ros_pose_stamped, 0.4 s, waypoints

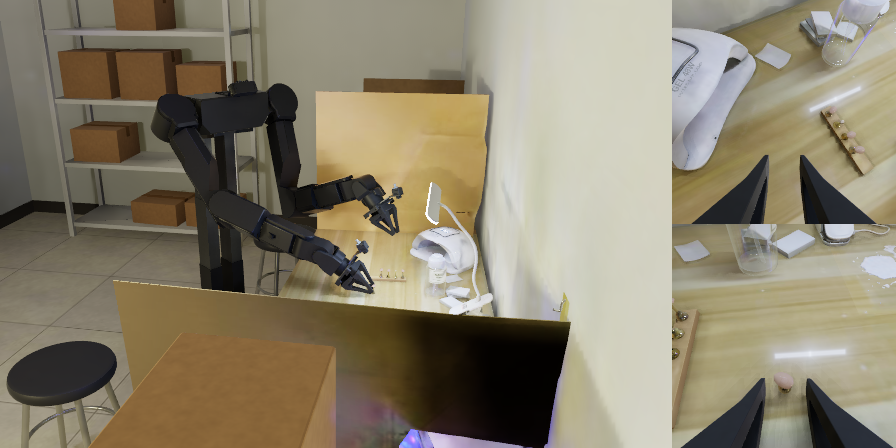R 666 31 19, 67 48 -56, 57 -82 -1, 31. L 577 218 122, 65 15 -75, 23 -97 0, 23. Camera 1806 -1099 797, -71 62 -34, 66 75 0
right_pose: {position: {x: 0.6656, y: 0.0310, z: 0.0190}, orientation: {x: -0.845, y: -0.262, z: -0.444, w: 0.144}}
right_gripper: {position: 0.0311}
left_pose: {position: {x: 0.5775, y: 0.2179, z: 0.1222}, orientation: {x: -0.928, y: -0.109, z: -0.354, w: 0.041}}
left_gripper: {position: 0.0234}

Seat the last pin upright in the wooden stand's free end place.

right_pose: {position: {x: 0.6728, y: 0.0374, z: 0.0204}, orientation: {x: -0.842, y: -0.265, z: -0.448, w: 0.144}}
right_gripper: {position: 0.0323}
left_pose: {position: {x: 0.5775, y: 0.2177, z: 0.1220}, orientation: {x: -0.928, y: -0.109, z: -0.354, w: 0.041}}
left_gripper: {position: 0.0242}
